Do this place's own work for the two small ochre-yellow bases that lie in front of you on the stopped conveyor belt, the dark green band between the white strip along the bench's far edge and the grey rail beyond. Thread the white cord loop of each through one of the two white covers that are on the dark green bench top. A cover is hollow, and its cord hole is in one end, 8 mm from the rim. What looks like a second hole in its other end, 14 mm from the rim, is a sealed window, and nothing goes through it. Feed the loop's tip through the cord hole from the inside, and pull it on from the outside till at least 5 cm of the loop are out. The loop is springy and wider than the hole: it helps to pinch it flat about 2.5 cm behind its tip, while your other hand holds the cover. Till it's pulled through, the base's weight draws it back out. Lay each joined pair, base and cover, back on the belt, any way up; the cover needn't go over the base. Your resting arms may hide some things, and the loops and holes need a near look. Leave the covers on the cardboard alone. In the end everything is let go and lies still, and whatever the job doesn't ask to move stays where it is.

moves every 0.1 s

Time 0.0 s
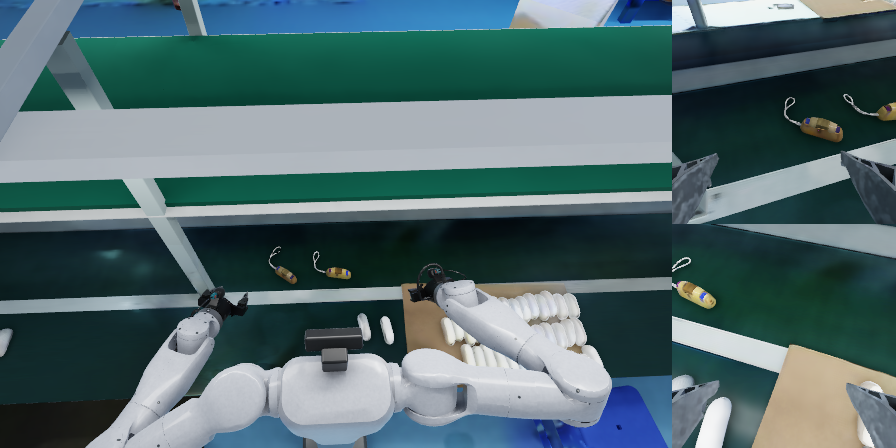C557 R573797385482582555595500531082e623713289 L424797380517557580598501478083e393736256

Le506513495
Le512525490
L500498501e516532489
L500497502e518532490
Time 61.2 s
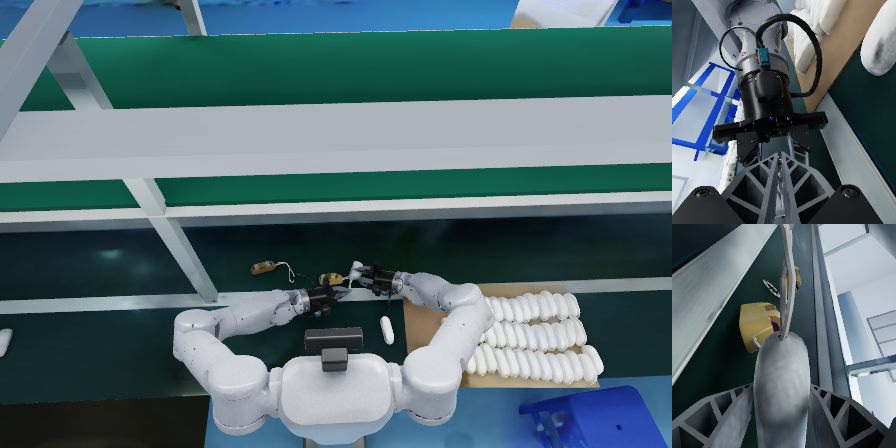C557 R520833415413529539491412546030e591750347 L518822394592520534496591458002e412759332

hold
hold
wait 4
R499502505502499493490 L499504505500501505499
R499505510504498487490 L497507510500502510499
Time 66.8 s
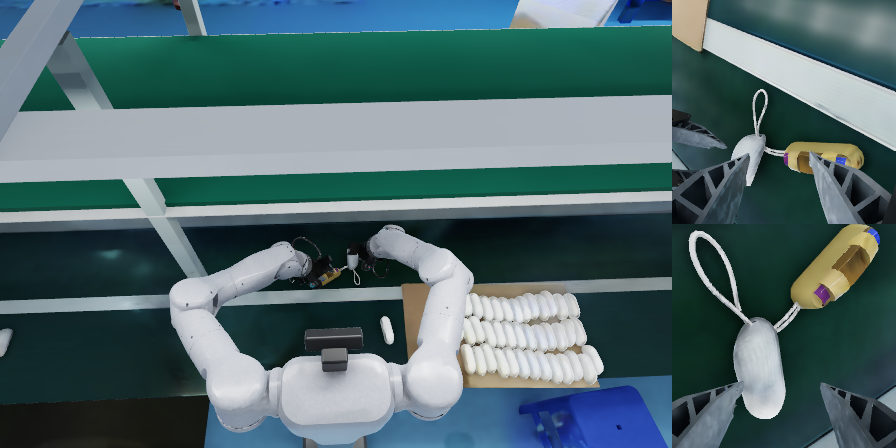C557 R520834433454585527414450511049e574730361 L499824409555581523426559467040e413739344

R502491501 L490489500
R502494502 L494494499
R502497501 L497497501
L499498501
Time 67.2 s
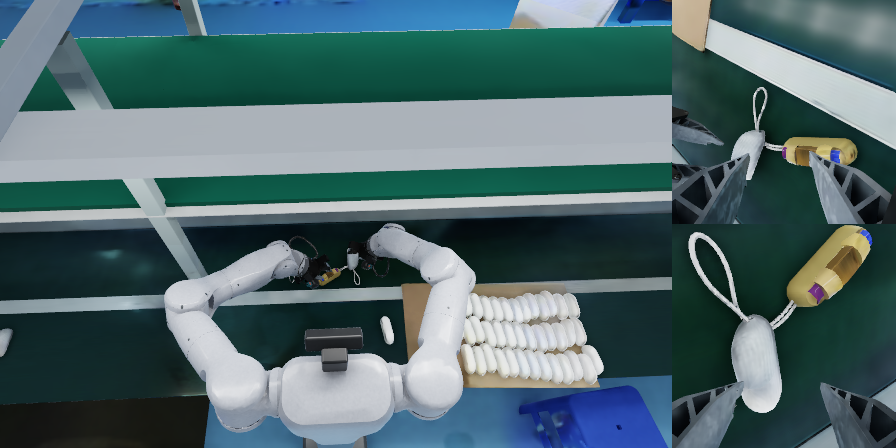C557 R521833433454585527414450511049e575728361 L497822409555581522426559467040e411739343

L499498501
R501499501
R501499501
hold
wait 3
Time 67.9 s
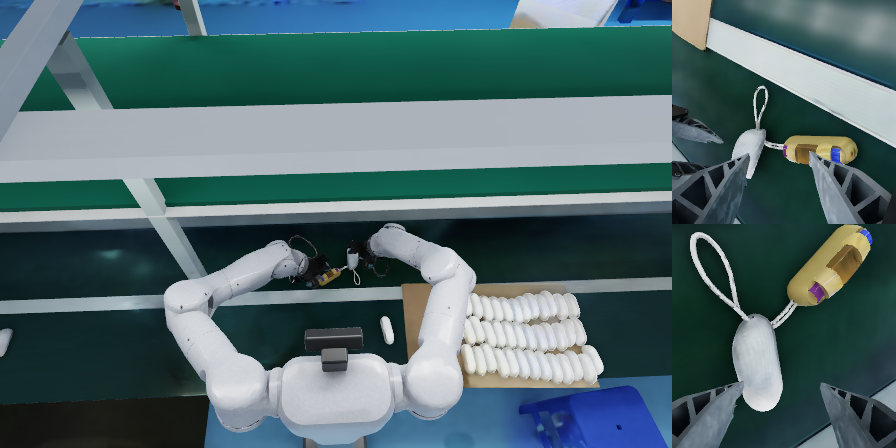C557 R521833433455585527414450511049e575728361 L497821409555580523427559467040e411739343

R503499495500499499511 L497501500501500501500
R505498489500499498511 L495503501502500503500
R507498487500499497506 L493504502502500504500
R506498486500498497500 L493504501502500504500
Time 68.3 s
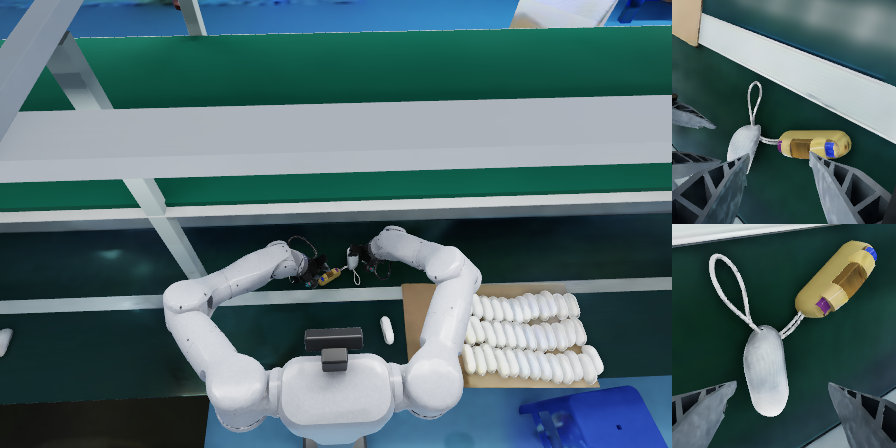C557 R523832429457586527412453510059e578725360 L495822410552582525424557468040e410738343

R506498486500498498500 L493504501502500503500
R506498486500499498500 L492504500502500503500
R507499487501499497500 L492504501502499504500
R505499491 L495503500501499503500
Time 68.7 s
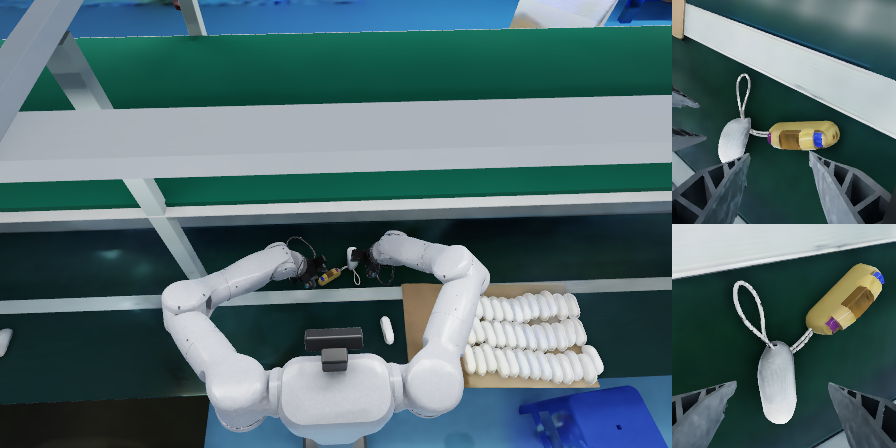C557 R525831424459587527411456508059e581721359 L492823410548583527422555469040e410738342

R505499490500499498500 L495503500501500503500
R506498488500499498500 L493504501501500504500
R506498486500498498500 L492504501501500504500
R507498487500498497500 L493504501502500503500
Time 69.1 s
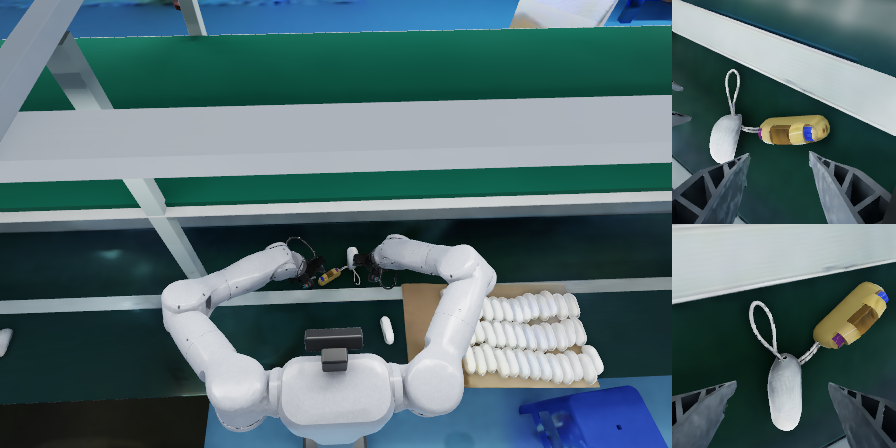C557 R527831419461588526409458506059e584719358 L490824410544585528420552470040e410737342

R506499487500499497500 L493504501502500503500
R505498487500499497500 L493505501502500504500
R506498486500498497500 L492504501502500504500
R504498491 L495503500
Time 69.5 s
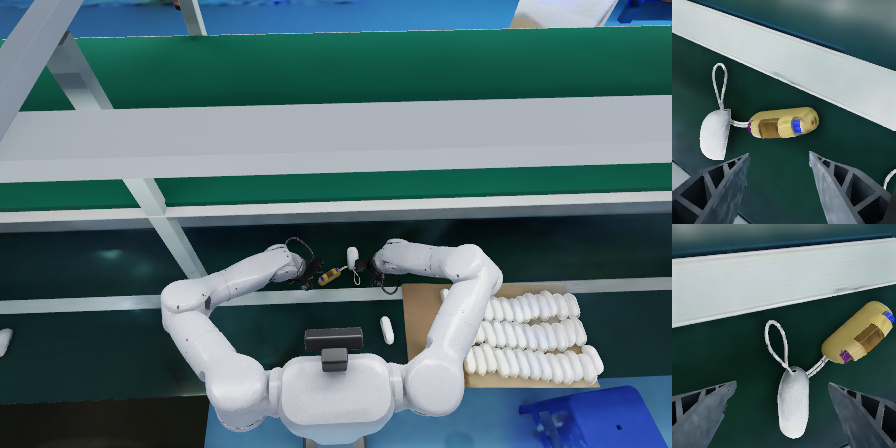C557 R529830414464590526408462504059e586716356 L487825411541586530418549472040e409737342

R505499491500499499500 L495503500501499503500
R506499488501499498500 L493504501501499504500
R507499486500499497500 L493504500501500504500
R506499485500498497500 L493504501502500504500
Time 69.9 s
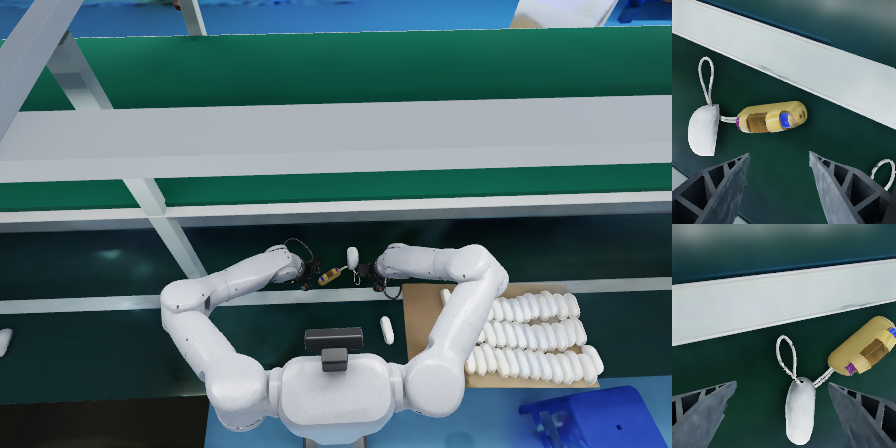C557 R531830409467591526406465503059e589714355 L485826411536588532415545472040e409737342

R506499487500498497500 L494504501502500504500
R506499486 L493504500501500504500
R506498487501499498500 L493504501501500504500
R504499491 L496503501
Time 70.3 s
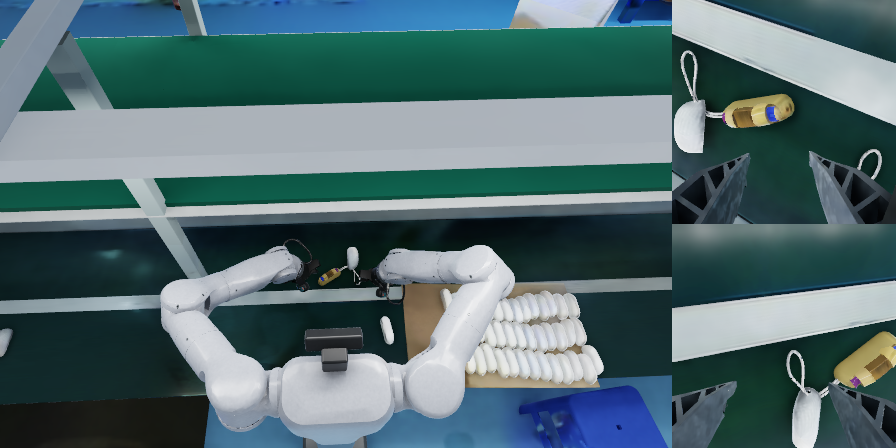C557 R533829404469592526405468501059e591712353 L482827411532589533413541472040e409736342

R503500490500499498500 L497503500501500502500
R505500488500498497500 L495503501502500503500
R506500486500498497500e508499494 L494504500502500504500
R506499486500499498500e509499493 L493504501501500504500
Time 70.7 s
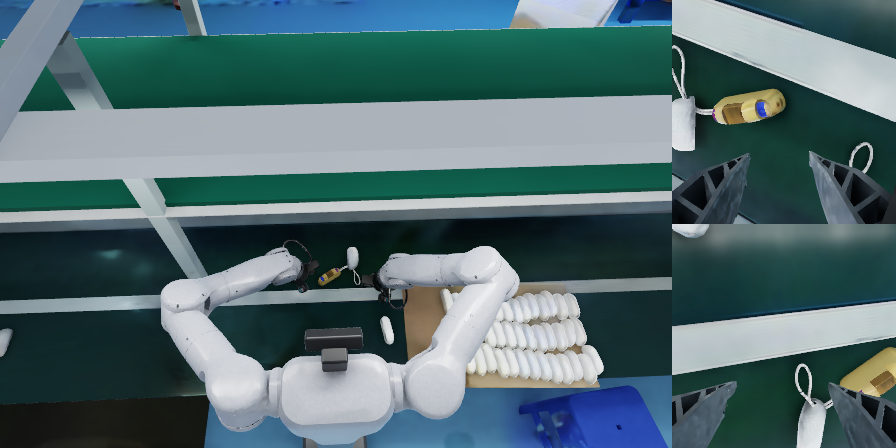C557 R536829399472593525404471499059e593710351 L480828412528589535412538473040e409736342

R505499486500499499500 L493504501501500504500
R506499486500498498500 L494504501502500504500
R506499486500498497500 L494504501502500504500
R503500491 L497503499
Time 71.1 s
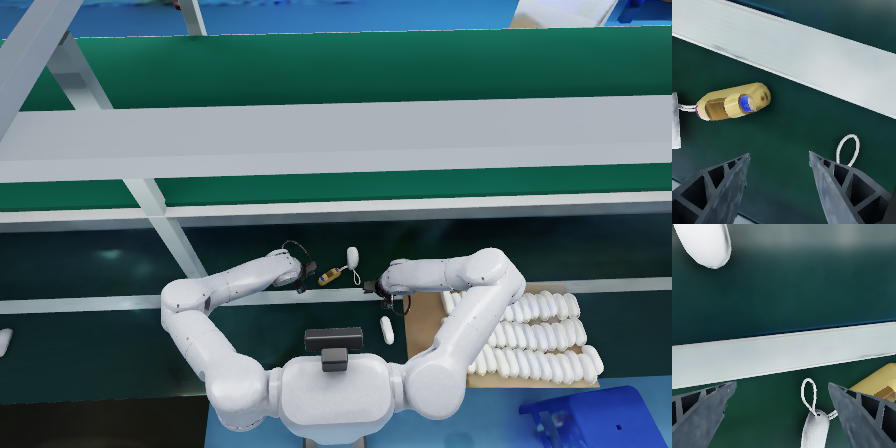C557 R538829394474593525403474497059e595709349 L477829412523590537410534473040e409736342

R503500491500499498500 L497503500501501503500
R505501488 L495504501501501504500
R505501486499499498500 L495504501501500504500e501505499
R506501486499498497500 L494504502501500504500e501505499
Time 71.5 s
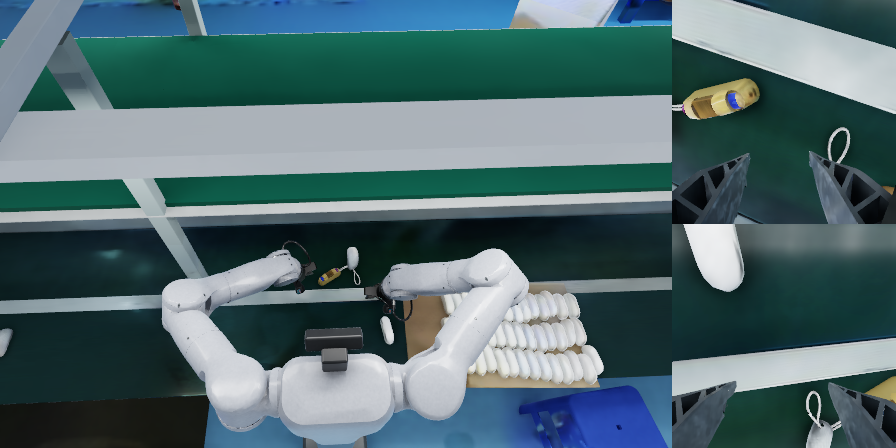C557 R539829389477594524403477496059e596708348 L475830413519591538408530474040e410737343

R506500486500498497500 L495505500501500503500
R506501485500499497500 L494505501501500503500
R505501486500499498500 L494506500501500504500
R503500491 L496505499501500503500
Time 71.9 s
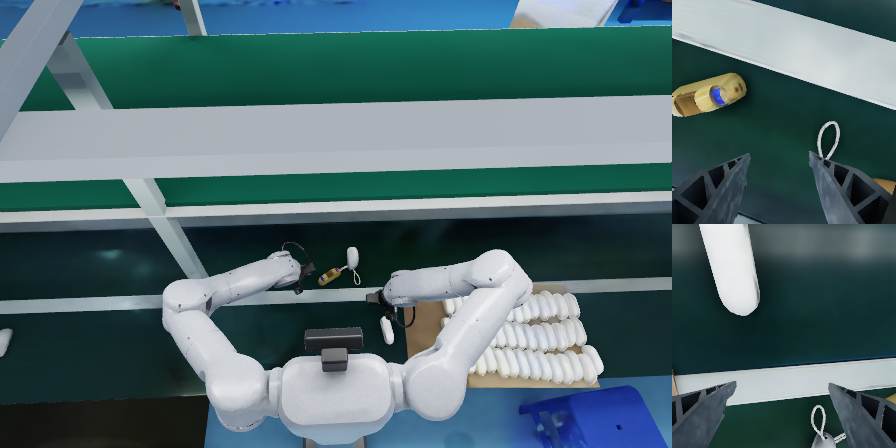C557 R541830384479595524402480494059e597707347 L472831413515591540407526475040e410737343

R504501490500499498500 L496505499501500503500
R505501488500498497500 L495506500501500503500
R505502485499498497500 L496507500500500504500
R505502486500498498500 L495508500500500504500
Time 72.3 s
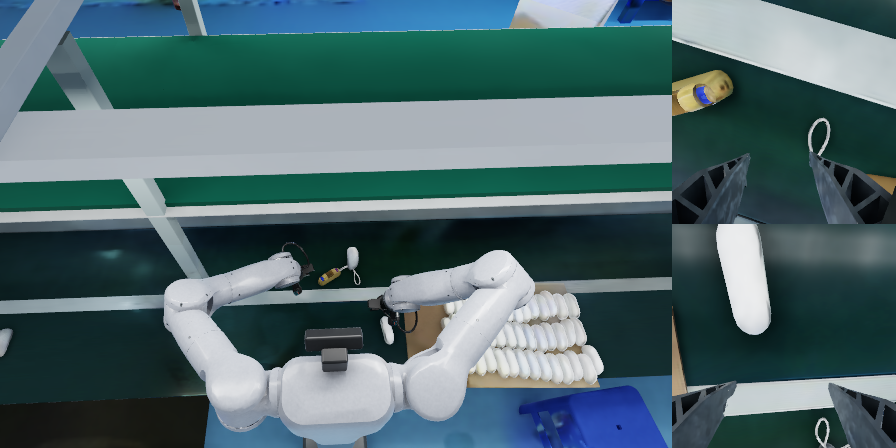C557 R543830379482596523402484492059e598707346 L470833414511591540406522475040e411737343

R505502486500498498500 L496507501501500504500
R505503485499499497500 L494508501501500504500
R504502486500499497500 L495507500501500504500
R503501490 L496506499
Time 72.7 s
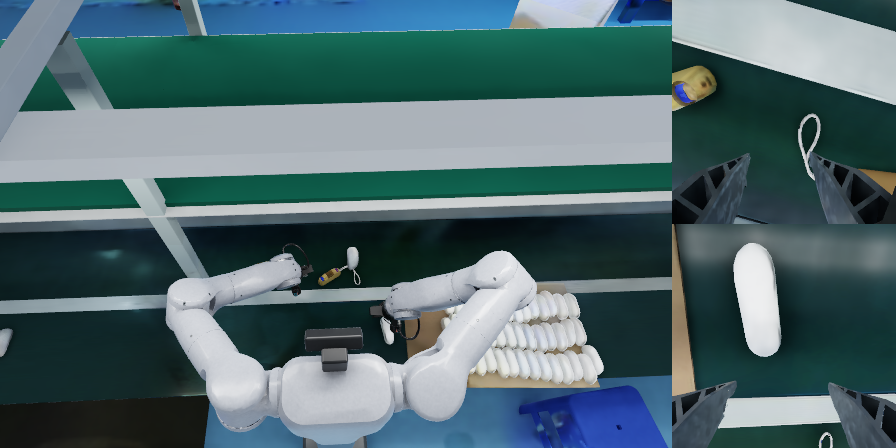C557 R545831374485596523401487490059e599706346 L468834414506591542405518475040e412738344

R503502490499498499500 L498506500500500503500
R504503489499498498500 L496507501501500504500
R505504486499498497500 L496508501501500504500
R504504485500498497500 L496509500500500504500
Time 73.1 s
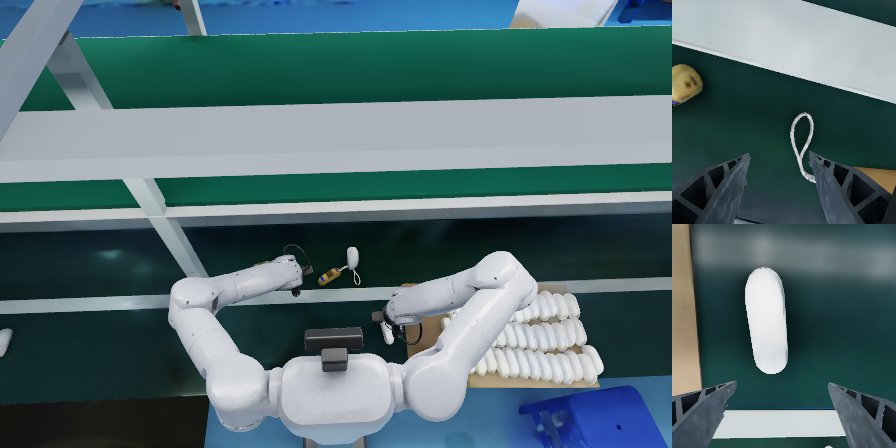C557 R547832370488597523401490488059e599706346 L466836415502590543404514475040e413739345

R504505484500498497500 L496508501501500504500
R504505484499498498500 L497508501501500504500
R504505485499498498500 L497509500500500503500
R503503489 L498507500501500503500
